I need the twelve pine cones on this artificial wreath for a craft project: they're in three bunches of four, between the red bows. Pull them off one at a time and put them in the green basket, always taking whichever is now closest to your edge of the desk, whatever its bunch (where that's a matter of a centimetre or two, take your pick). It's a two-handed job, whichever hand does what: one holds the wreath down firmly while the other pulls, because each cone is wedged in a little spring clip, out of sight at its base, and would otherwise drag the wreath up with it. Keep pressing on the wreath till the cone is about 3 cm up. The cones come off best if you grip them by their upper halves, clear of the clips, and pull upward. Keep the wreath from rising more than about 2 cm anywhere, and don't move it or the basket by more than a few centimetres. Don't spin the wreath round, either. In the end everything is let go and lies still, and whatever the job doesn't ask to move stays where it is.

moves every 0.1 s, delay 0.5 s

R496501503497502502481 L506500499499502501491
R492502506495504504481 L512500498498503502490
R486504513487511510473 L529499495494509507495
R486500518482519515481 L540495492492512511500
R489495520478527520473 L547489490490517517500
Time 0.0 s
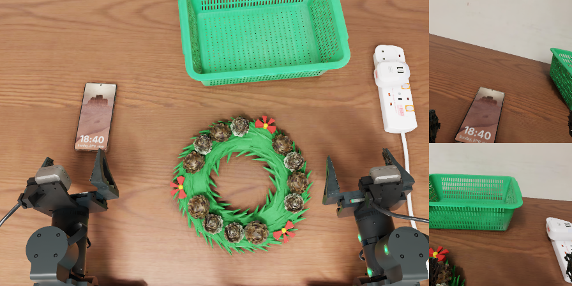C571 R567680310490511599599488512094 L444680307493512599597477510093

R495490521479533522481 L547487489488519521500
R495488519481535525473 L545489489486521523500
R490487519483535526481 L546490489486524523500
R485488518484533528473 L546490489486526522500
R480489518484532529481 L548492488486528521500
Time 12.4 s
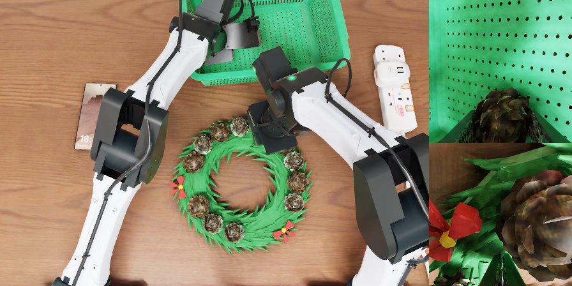C571 R527714326480598496534504406000 L508717388521586547518544412035

R543564450480499478500 L501500503
R543564450480499478500 L501500503
R543564450480499478500 L501500503
R543564450480499478500 L501500503
R543564450480498478500 L501500503
R543564450480499478500 L501500503
R543564451480499478500 L501500503
R543564450480499478500 L500500503
R543564450480498478500 L501499503
R543564450480498478500 L501500503
R543564450480499478500 L501499503
R543564450480499478500 L501500503
R543564450480499478500 L501500503
R543564450480498478500 L501500503
R543564450480498478500 L501500503
R543564450480498478500 L501500503501500500516
R543564451480499478500 L500500503501500500516
R543564451480499478500 L500500502500500500514
R543564450480498478500
R543564450480498478500 L500497502
R543564451480498478500 L500495502
R543564450480499478500 L500489500
R543564450480499478500 L499482498
R543564450480498478500 L496462493
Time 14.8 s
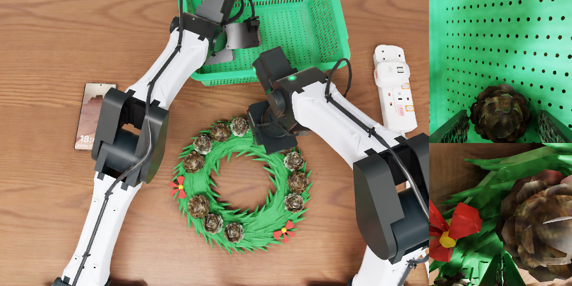C571 R527714326480598496534504406000 L508717388520586547518544412049

R543564450480498478500 L494443488
R543564450480499478500 L491417481501503500500
R543564450480499478500 L490395480503505500500
R543564450480498478500 L484396470505508500508
R543564450480498478500 L479408460507509499508
R543564450480498478500 L466439439502511501513
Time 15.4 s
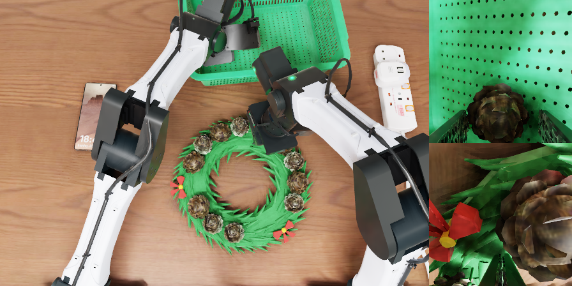C571 R527714326480598496534504406000 L507717386519588544517541410050

R543564450480499478500 L458467428496512503509
R543564450480499478500 L456485423494513505513
R543564450480498478500 L458489422493514505509
R543564450480498478500 L470486418494515505512
R543564450480498478500 L480484415494516504509
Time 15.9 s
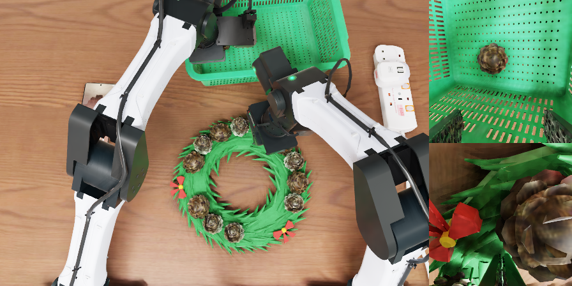C571 R527714326480598496534504406000 L501691371517591538508537408060

R543564450480499478500 L497486417494515504500
R543564451480499478500 L512489419494515504500
R543564450480498478500 L527492423494513505500
R543564450480498478500 L532494426494511506500
R543564450480498478500 L539495432495507505500
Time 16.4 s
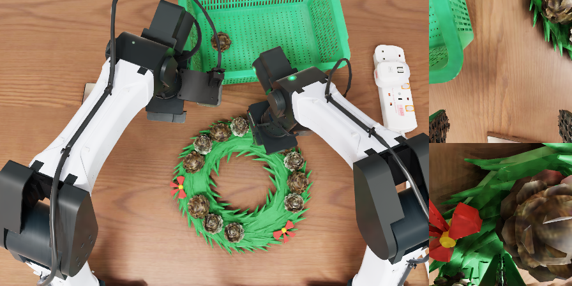C571 R527714326480598496534504406000 L483687334512597522489523403083

R543564450480499478500 L540495436495504505500
R543564450480499478500 L536496444496501504500
R543564450480498478500 L533497454497499502500
R543564450480498478500 L529507468498497501500
R543564450480498478500 L523516474498497501500
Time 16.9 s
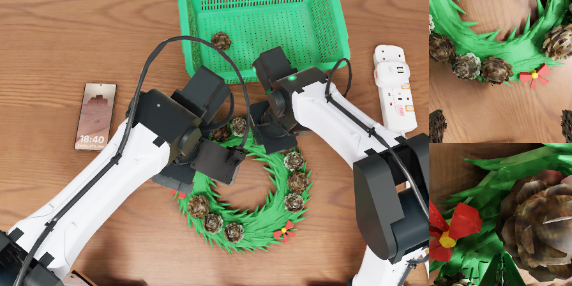C571 R527714326480598496534504406000 L495685305508599509465511407083

R543564450480498478500 L515531481498497502500
R543564450480499478500 L510544486498498502500
R543564450480498478500 L499550489497498503500
R543564450480498478500 L494546492497498503500
R543564451480499478500 L493531494498498502500
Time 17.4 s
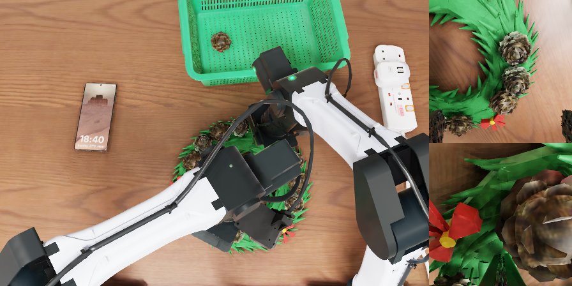C571 R527714326480598496534504406000 L510688283501600502455502411083

R543564450480498478500 L494521495498498501500
R543564450480498478500 L495511496
R543564450480498478500 L495506496
R543564450480498478500 L496504496
R543564450480498478500 L496503496
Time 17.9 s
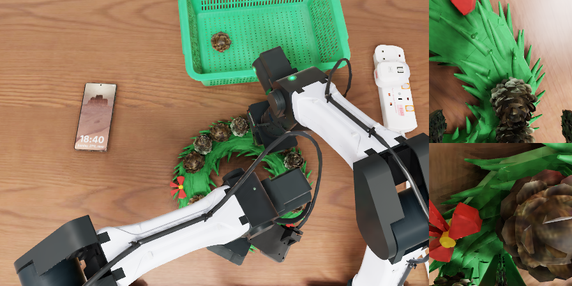C571 R527714326480598496534504406000 L515704280500600501455501411083

R543564451480499478500 L496503496
R543564450480499478500 L496503496
R543564450481498478500 L496503496
R543564450480498478500 L496503496
R543564450480498477500 L497502497
R543564450480498478500 L499500498
R543564450480498478500 L500499498
R543564450481498478500
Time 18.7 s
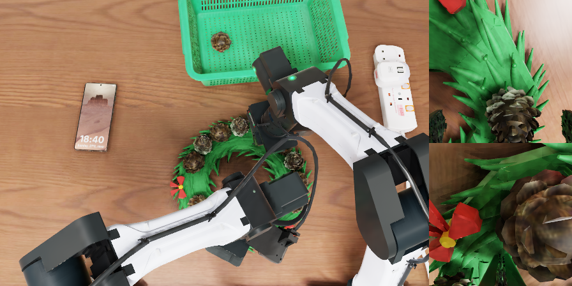C571 R527714326480598496534504406000 L514708279500600500456500410083

R543564450480498478500
R543564450480498477500
R543564451480498478500 L500499498
R543564451480498478500
R543564450480498478500
R543564450480499478500
R543564451481499478500
R543564450480498477500
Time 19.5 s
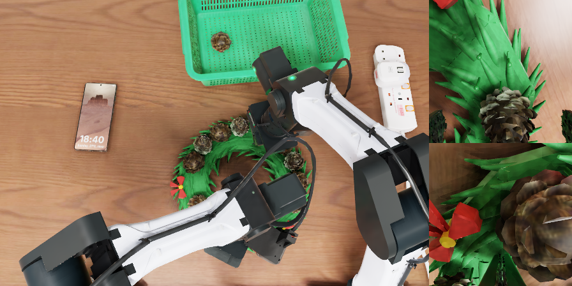C571 R527714326480598496534504406000 L514709279499600500457499410083

R543564450480498477500 L500498501501500499460
R543564450480498478500 L500499501501500499460
R543564451481498478500 L500498500501500500460
R543564450480498478500 L500497501501500500460
R543564450480498477500 L500497501501500500468
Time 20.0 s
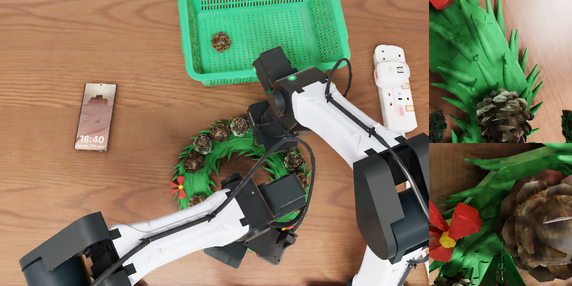C571 R527714326480598496534504406000 L514709278499600499457498410083

R543564450480498478500 L500497501501500500469
R543564451481498478500 L500497501501500500469
R543564450481498477500 L500497501501500500469
R543564450480498477500 L502494502501500498490
R543564450480499477500 L504491503502500497490
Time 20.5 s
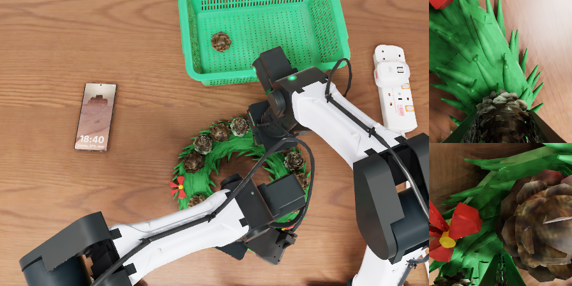C571 R527714326480598496534504406000 L514709278499600499457499410031

R543564451481498478500 L505486503502500497490
R543564451481498478500 L505481503502500497490
R543564450480498477500 L506475504502500496490
R543564450480498477500 L507469504502500496490
R543564450481498477500 L507458504503500496490
R543564451481498477500 L510450506503499494490
R543564450480498477500 L504450516504497493490
R543564450480498477500 L495453525505494492490
R543564451481498477500 L479461544506489491490
R543564451481498477500 L467469560506486490490
R543564450481498477500 L458478569507484489490
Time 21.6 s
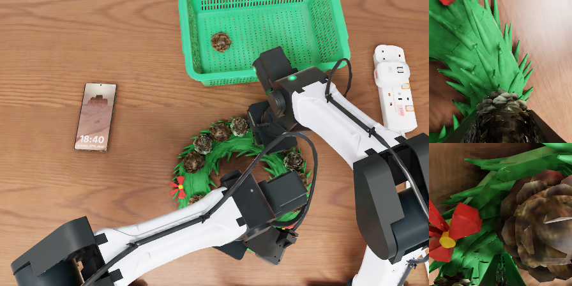C571 R527714326480598496534504406000 L513702278499600498458498409031

R543564450480498477500 L455484571507484488490
R543564450480498477500 L460488574508483487490
R543564451481498477500 L464492574507483487490
R543564451481498477500 L480493578507481487490
R543564450480498477500 L493495584507480486490
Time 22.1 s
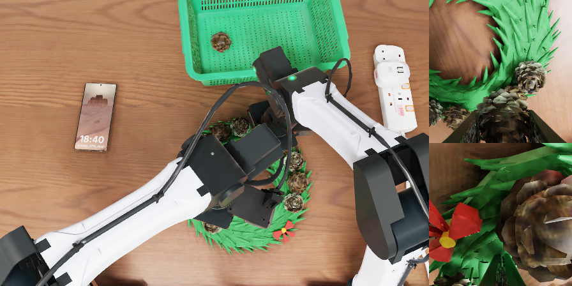C571 R527714326480598496534504406000 L504689292507600504474506404031

R543564450480498477500 L511496586506478486490
R543564451481498477500 L522497584505475485490
R543564451481498477500 L536497582506473485490
R543564450480498477500 L541499579505471485490
R543564450480498477500 L543507576504471486490
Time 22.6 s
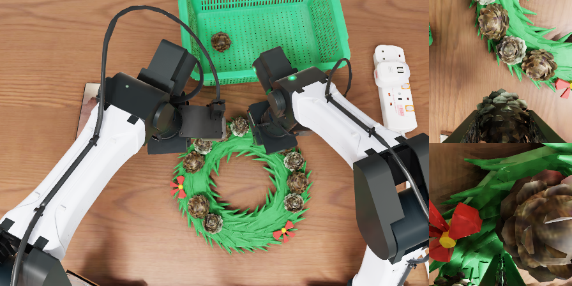C571 R527714326480598496534504406000 L488685324520596520508519402031

R543564451481498477500 L545514574504472487490
R543564451481498477500 L540532568504474489490
R543564450480498477500 L534545564504475490490
R543564450480498477500 L522556549502479493490
R543564451481498477500 L513560537501482495490
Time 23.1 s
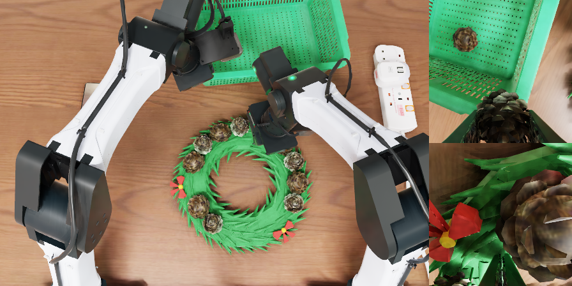C571 R527714326480598496534504406000 L502685362529587539544524414031

R543564451481498477500 L506552526501488497490
R543564450480498477500 L504542522501492499490
R543564450480498477500 L503527517501496500490
R543564451481498477500 L503518514502497501490
R543564451481498477500 L502509511503498501490
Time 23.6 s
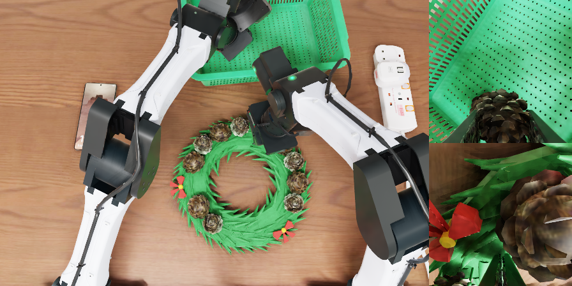C571 R527714326480598496534504406000 L516701383530581550566520428031

R543564450481498477500 L501504510503498501490
R543564450480498477500 L501503508
R543564450480498477500 L501504507
R543564451481498477500 L501505507
R543564451481498477500 L500505507
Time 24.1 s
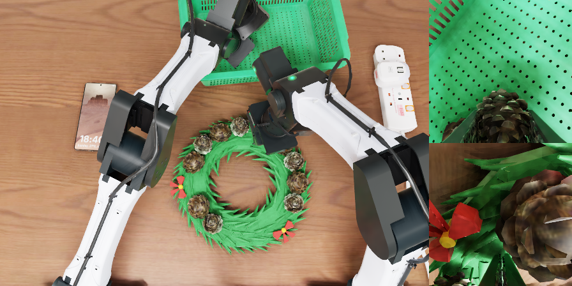C571 R527714326480598496534504406000 L517715388528582551572517433031

R543564450480498477500 L500505507
R543564450480498477500 L500506506
R543564451481498477500 L500506506
R543564450481498477500 L500506506
R543564450480498477500 L500506506
